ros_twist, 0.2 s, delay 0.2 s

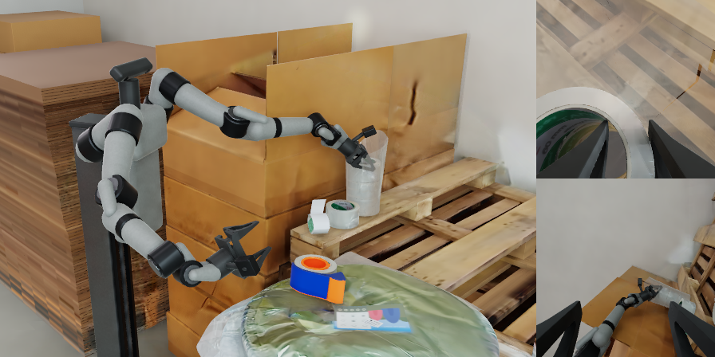R 535 -355 248, 53 78 33, 38 13 -92, 68. L 635 439 176, 72 26 -64, 33 -94 -1, 32. Camera 1008 -1587 874, -32 88 -34, 94 35 0

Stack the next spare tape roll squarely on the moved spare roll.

right_twist: {linear: {x: 0.000, y: 0.000, z: 0.000}, angular: {x: 0.00, y: 0.00, z: 0.00}}
right_gripper: {position: 0.068}
left_twist: {linear: {x: -0.003, y: -0.007, z: 0.131}, angular: {x: 0.01, y: -0.04, z: 0.37}}
left_gripper: {position: 0.001}
